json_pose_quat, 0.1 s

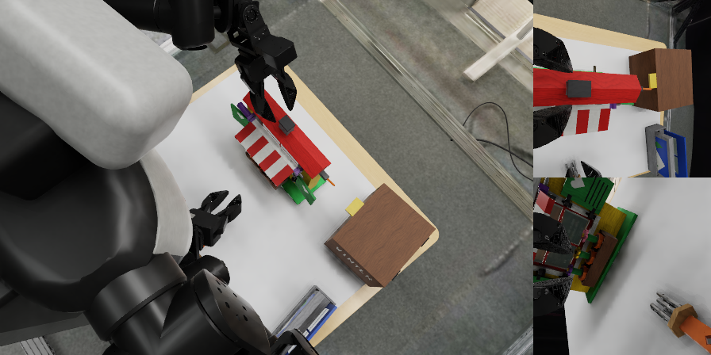R 178 -19 142, 74 25 -63, -50 83 -26, 29. L 372 32 291, -1 -58 -82, -100 -1 3, 41. Camera 117 -236 1142, 15 19 -97, 78 -62 0
{"right": {"position": [0.178, -0.019, 0.142], "rotation": [0.433, -0.293, 0.853, -0.003], "gripper": 0.029}, "left": {"position": [0.372, 0.032, 0.291], "rotation": [0.222, 0.681, -0.666, 0.207], "gripper": 0.041}}

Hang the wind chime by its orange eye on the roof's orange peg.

{"right": {"position": [0.164, -0.018, 0.134], "rotation": [0.399, -0.246, 0.882, 0.047], "gripper": 0.030}, "left": {"rotation": [0.222, 0.681, -0.666, 0.208], "gripper": 0.042}}
